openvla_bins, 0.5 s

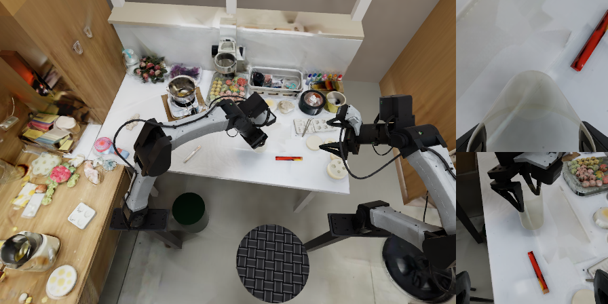R 307 -53 768, -75 -3 66, 39 -83 40, 90. L 108 -56 940, 42 25 87, 54 70 -46, 66. Camera 933, -2 -46 -89

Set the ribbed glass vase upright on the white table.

128 128 128 129 127 129 235 134 136 131 126 113 138 145
